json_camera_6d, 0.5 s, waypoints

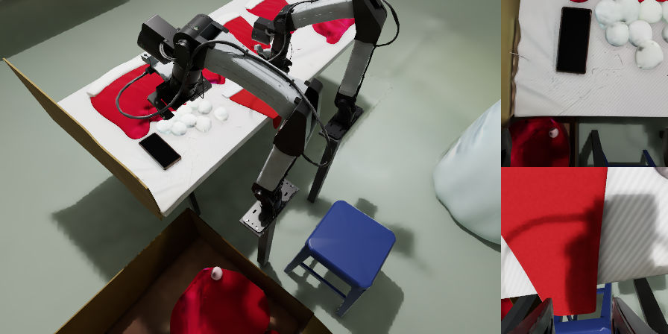R 83 -322 1064, -12 58 80, 80 -42 43, 39. L -185 -159 713, -36 27 89, 63 -64 44, 98. Camera 800, 0 -56 -83
{"right": {"position": [0.083, -0.322, 1.064], "rotation": [-0.587, -0.695, 0.416, 0.800, -0.422, 0.426], "gripper": 0.039}, "left": {"position": [-0.185, -0.159, 0.713], "rotation": [-0.693, -0.718, -0.060, 0.626, -0.641, 0.444], "gripper": 0.098}}

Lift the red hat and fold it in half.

{"right": {"position": [0.084, -0.320, 1.057], "rotation": [-0.564, -0.706, 0.428, 0.816, -0.396, 0.422], "gripper": 0.027}, "left": {"position": [-0.185, -0.160, 0.713], "rotation": [-0.693, -0.718, -0.060, 0.626, -0.641, 0.444], "gripper": 0.098}}
